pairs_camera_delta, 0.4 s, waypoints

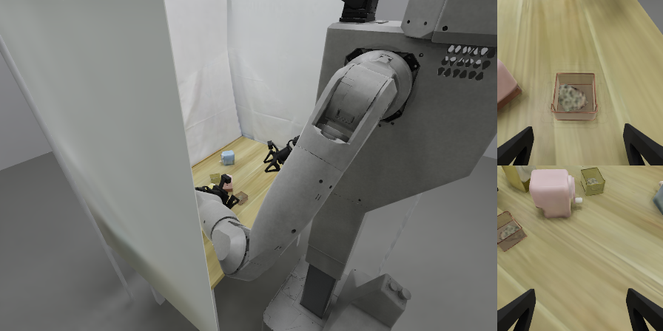R 92 2 1262, -79 51 35, -1 -57 82, 77. L -79 148 1138, 60 11 79, 70 40 -59, 75. Base. Head 0 64. Camera 826, 0 -83 -57

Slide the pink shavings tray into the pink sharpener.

R: position x=-4 y=+1 z=-1 rotation rx=+0.0 ry=+0.1 rz=-0.4 grip=+1 | L: position x=+18 y=+24 z=+46 rotation rx=+0.1 ry=+0.4 rz=+0.5 grip=+1
